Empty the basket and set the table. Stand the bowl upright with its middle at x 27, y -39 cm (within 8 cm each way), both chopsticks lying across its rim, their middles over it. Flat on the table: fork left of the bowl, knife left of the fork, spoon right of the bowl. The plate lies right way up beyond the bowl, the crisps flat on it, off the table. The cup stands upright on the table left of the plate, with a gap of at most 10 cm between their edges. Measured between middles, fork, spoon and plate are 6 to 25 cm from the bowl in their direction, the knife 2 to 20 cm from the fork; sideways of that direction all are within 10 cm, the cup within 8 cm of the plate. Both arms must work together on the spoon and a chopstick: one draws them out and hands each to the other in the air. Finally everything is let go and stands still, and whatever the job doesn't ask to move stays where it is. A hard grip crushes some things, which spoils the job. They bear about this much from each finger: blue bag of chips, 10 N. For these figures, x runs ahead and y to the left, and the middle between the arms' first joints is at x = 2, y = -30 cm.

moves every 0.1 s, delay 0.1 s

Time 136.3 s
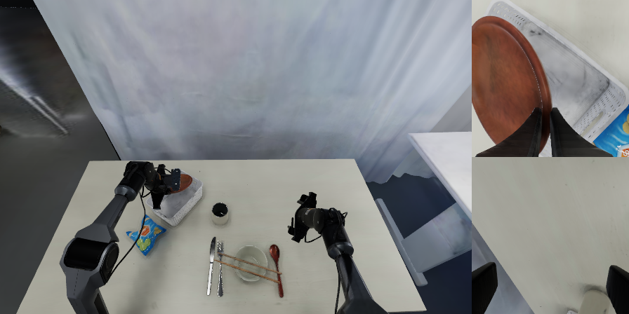C549 R557693349491586550462543418086 L440700372516595528502528404005

L505489501
L505489501
L505489501
L505489501
L505489501
L504490502
L503493502
L502496501
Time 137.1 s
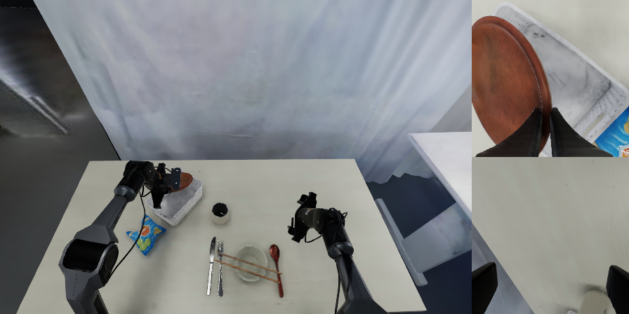C549 R557693349491586550462543418086 L441698373516594530502530405005

L501498500
L501498500
L501498500
L501498500
L501498500
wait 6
L509502497502505500496
L518503495504509501496
L529505493507516501496
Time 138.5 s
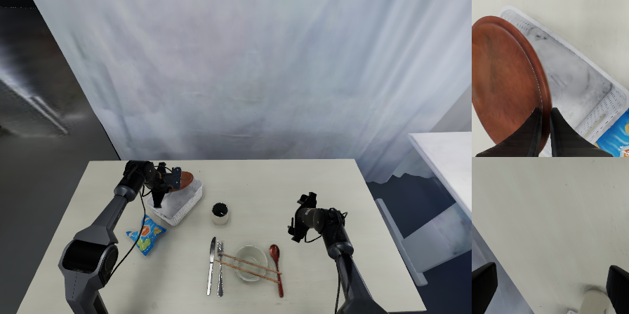C549 R557693349491586550462543418086 L442697372517593531501532405005

L536508492509521501496
L539509491510523501496
L541509491510524501496
L542508490511523501496
L542508490511523501496
